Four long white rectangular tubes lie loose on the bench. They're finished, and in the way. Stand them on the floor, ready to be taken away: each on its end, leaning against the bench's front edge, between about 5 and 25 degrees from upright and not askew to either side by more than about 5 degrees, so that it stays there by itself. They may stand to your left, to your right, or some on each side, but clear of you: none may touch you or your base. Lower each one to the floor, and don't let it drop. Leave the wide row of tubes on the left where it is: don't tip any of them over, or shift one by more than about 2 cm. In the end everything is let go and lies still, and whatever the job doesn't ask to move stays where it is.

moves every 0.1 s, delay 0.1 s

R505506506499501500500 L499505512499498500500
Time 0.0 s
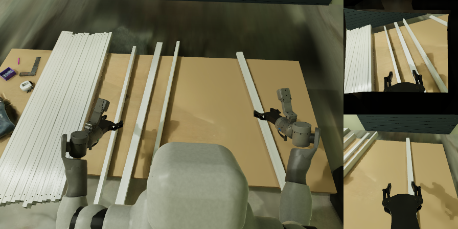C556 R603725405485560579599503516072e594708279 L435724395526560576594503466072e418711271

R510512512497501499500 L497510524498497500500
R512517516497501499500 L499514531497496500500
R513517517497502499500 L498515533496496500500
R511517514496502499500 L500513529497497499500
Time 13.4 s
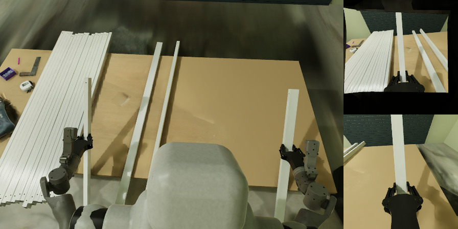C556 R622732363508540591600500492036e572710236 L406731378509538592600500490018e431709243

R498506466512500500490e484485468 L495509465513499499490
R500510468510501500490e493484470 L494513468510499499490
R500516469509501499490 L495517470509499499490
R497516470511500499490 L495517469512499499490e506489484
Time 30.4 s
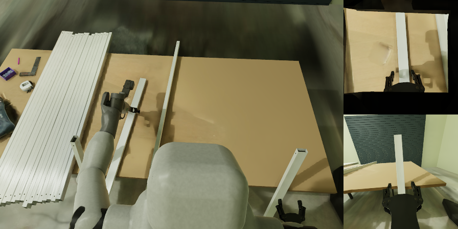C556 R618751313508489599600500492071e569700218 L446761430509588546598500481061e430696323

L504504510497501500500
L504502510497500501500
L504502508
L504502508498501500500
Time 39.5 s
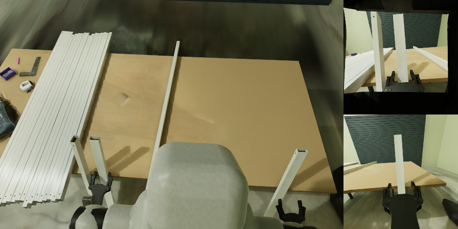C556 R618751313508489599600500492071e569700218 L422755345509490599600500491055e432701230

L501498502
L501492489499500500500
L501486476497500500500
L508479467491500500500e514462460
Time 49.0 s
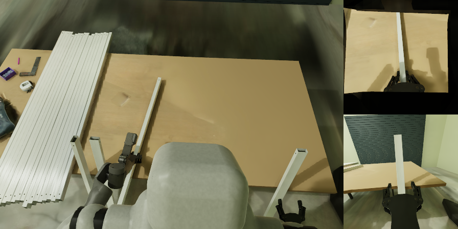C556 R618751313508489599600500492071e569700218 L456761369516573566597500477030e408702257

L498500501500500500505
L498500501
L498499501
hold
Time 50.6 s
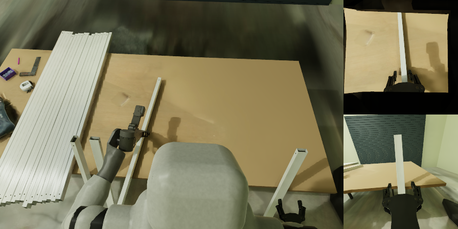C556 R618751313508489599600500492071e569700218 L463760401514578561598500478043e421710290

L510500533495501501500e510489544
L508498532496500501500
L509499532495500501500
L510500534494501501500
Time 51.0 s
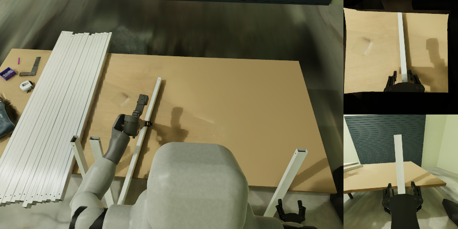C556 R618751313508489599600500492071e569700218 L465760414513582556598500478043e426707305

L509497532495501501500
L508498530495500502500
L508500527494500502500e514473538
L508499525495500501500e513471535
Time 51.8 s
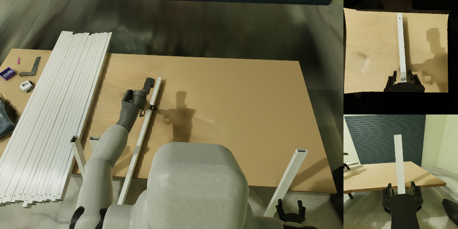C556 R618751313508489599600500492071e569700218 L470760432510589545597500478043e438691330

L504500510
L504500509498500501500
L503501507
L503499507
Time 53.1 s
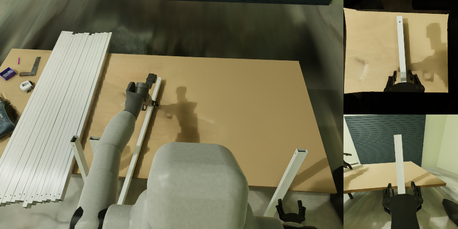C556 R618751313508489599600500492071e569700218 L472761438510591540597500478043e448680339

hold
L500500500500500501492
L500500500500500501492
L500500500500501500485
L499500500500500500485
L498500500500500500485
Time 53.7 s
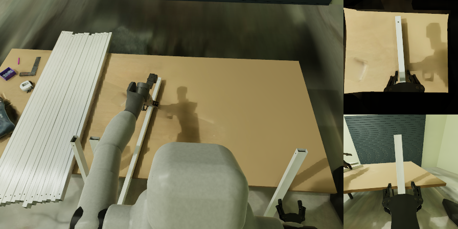C556 R618751313508489599600500492071e569700218 L472761438509591540597500477029e448680339

L499500500500500500485
L499500500500500500487
L500500500500500500489
L500500500500500500492
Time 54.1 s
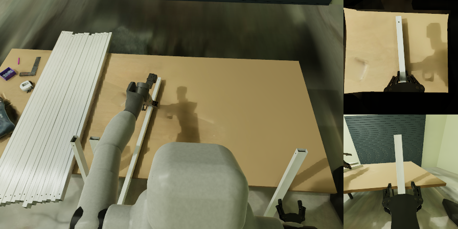C556 R618751313508489599600500492071e569700218 L472761438509591540597500477018e447680339

L500500500500500500492
L498488493503500499490
L497477486507500499490
L495469475510500497490
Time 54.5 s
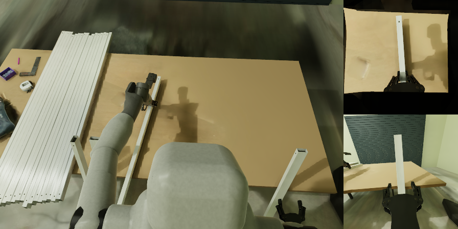C556 R618751313508489599600500492071e569700218 L471758437509590543597501478018e442684335

L497465468512501496490
L495467463513501496490
L494469460512501497490e459521452
L494477461510501497490e461510458
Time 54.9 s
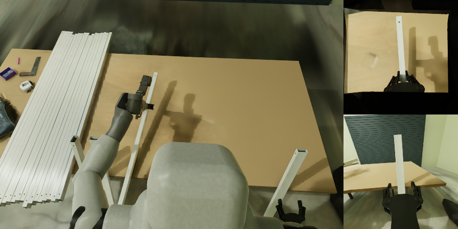C556 R618751313508489599600500492071e569700218 L469744425513581557597500478018e426698318

L493482465510501499490
L495487468508500498490
L495489467507500498490
L493488467508500498490e469492463
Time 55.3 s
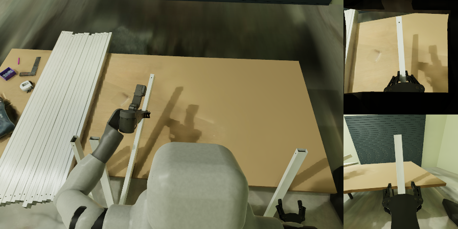C556 R618751313508489599600500492071e569700218 L466736411515572568597500477018e413701303

L494491468508500498490e469489464
L493494466508501499490
L494496463509501498490
L493497465508500499490
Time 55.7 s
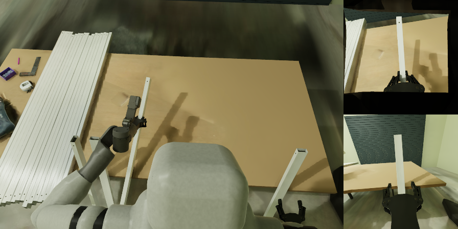C556 R618751313508489599600500492071e569700218 L463731399518562577597500478018e401697288

L494500463507500498490
L494500463509501498490
L494502464508501498490
L493507463508500498490e488477463
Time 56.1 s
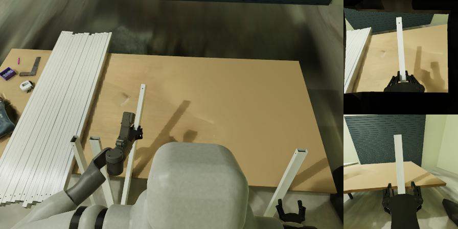C556 R618751313508489599600500492071e569700218 L460729388519551584597500478018e393689274

L493507462509500498490e492477463
L493511462507500498490
L493513463508500498490
L493513464511500497490
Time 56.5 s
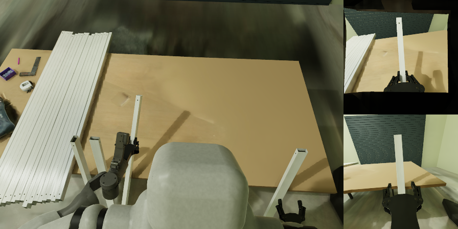C556 R618751313508489599600500492071e569700218 L457730373521535591597500478018e388679260

L492517465509500498490
L488522466508498498490
L486519468511497497490
L487520472509497497490
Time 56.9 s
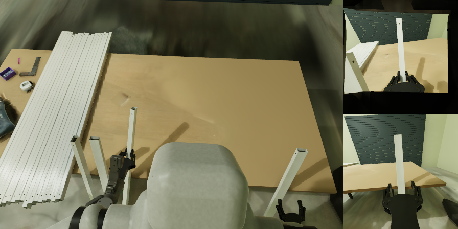C556 R618751313508489599600500492071e569700218 L453733360522517596598501478018e390677251

L485522474509496498490
L484520475511495498490
L489516484506496498490e519514483
L490514489505496499490e519514486
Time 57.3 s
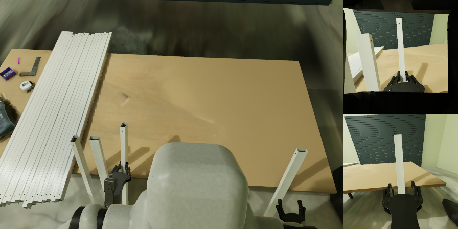C556 R618751313508489599600500492071e569700218 L448739351518502598598501482018e396682243

L488510489508495499490
L489511491505496499490
L493510493504497499490
L495509494505498499490
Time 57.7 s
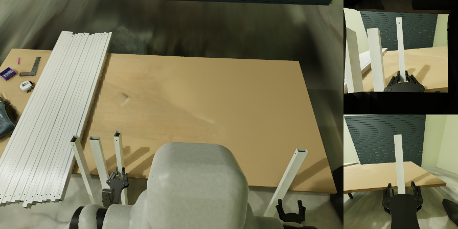C556 R618751313508489599600500492071e569700218 L444744347513495599599500487018e403687239

L494510494504497499490
L495508495503498500490
L497506497502499499490
L498505498502499499490
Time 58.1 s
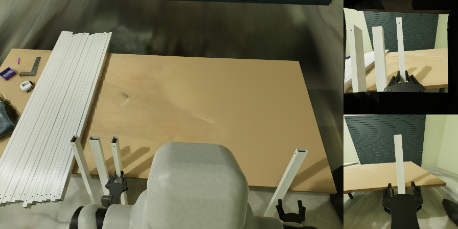C556 R618751313508489599600500492071e569700218 L442747344510489599599501490018e408691237

L500505498e512508496
L500506497501499500490e512507496
L497506497502498500490
L498505498
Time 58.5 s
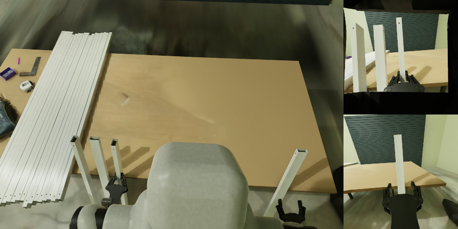C556 R618751313508489599600500492071e569700218 L441749343510486599600500490018e411694236

L498504499
L499504498
L499504498
L499504499
L499504498
L499504498
L499504499
L499504499
L499504498
L500504498
L500504498
L500504498
L499504498
L500504500
L500504501
L500504500499500500521
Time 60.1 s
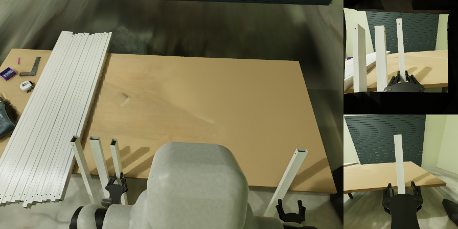C556 R618751313508489599600500492071e569700218 L441749343509485598600500491018e412695237

L501504499499500500521
L502501500500501500516
L502498501
L501498501
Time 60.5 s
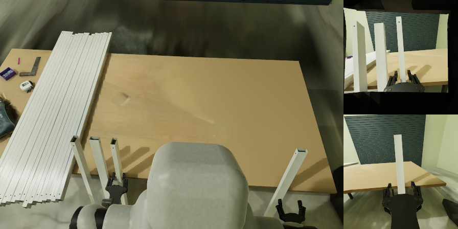C556 R618751313508489599600500492071e569700218 L441751343509486599600501491037e413695237

L501498501
hold
L500495490
L499492480
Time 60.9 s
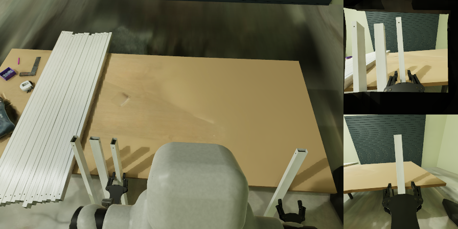C556 R618751313508489599600500492071e569700218 L441750343509485598600500491037e412694236

L496486470499499500535
L495479468499499500535
L496477473500499500523
L496478480500499500506
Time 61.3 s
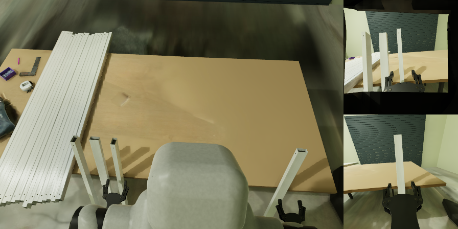C556 R618751313508489599600500492071e569700218 L441744332509486599600500491069e412687229

L497487490
L498496496
hold
hold
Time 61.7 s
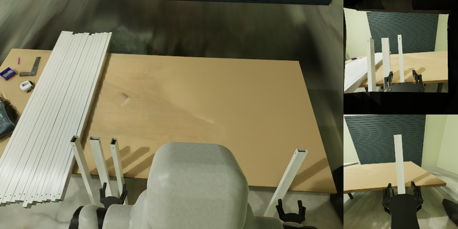C556 R618751313508489599600500492071e569700218 L440739328509486599600500491071e411682226

hold
hold
hold
hold
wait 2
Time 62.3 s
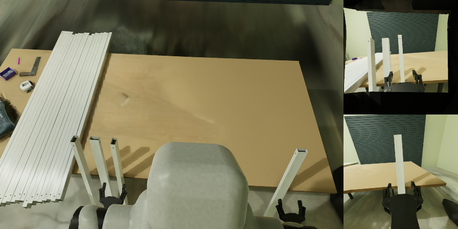C556 R618751313508489599600500492071e569700218 L440739328508486599600500491071e411682226

hold
hold
hold
hold
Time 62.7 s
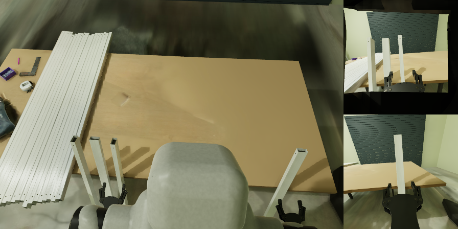C556 R618751313508489599600500492071e569700218 L440739328508486599600500491071e411682226

hold
hold
hold
hold
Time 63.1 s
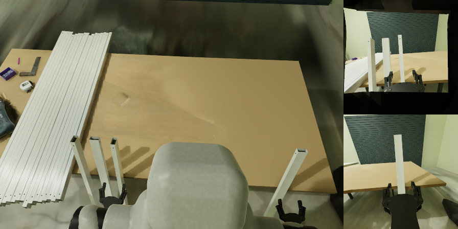C556 R618751313508489599600500492071e569700218 L440739328508486599600500491071e411682226

done
